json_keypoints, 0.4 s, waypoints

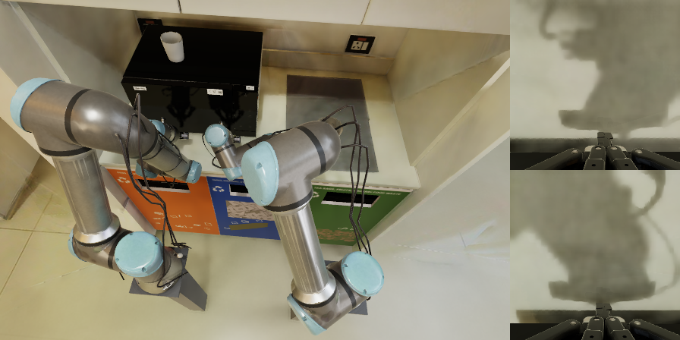R 555 147 38, 59 1 -81, -2 100 0, 1. L 551 360 40, 59 1 -81, -2 100 0, 0. Camera -187 -8 991, 53 2 -85, 8 -100 3
{"right": {"points": [484.4, 145.9, 135.2, 555.1, 137.0, 38.1, 554.7, 157.5, 38.1]}, "left": {"points": [480.8, 358.7, 136.8, 551.3, 370.5, 39.9, 551.7, 350.1, 39.8]}}

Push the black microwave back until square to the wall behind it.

{"right": {"points": [408.5, 123.9, 204.8, 479.8, 87.0, 107.7, 478.3, 163.5, 107.8]}, "left": {"points": [404.2, 378.4, 206.6, 474.2, 418.7, 109.8, 475.7, 341.3, 109.6]}}
